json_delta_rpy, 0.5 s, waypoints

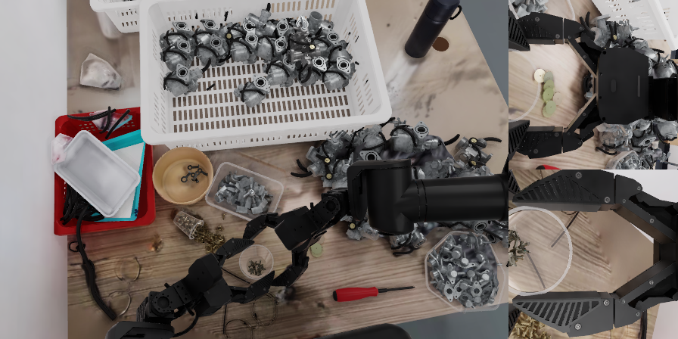R 275 40 77, -26 66 -70, 93 37 0, 96. L 277 33 121, 31 -76 -57, -93 -38 0, 69. Camera 162 69 999, 33 -7 -94, -21 -98 0

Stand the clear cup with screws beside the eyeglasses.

{"right": {"position": {"x": -0.4, "y": 0.2, "z": -0.3}, "rotation": {"roll": 0.0, "pitch": -0.1, "yaw": -0.1}, "grip": 0.42}, "left": {"position": {"x": 0.1, "y": 0.5, "z": 0.0}, "rotation": {"roll": 0.2, "pitch": 0.0, "yaw": -0.3}, "grip": 0.57}}
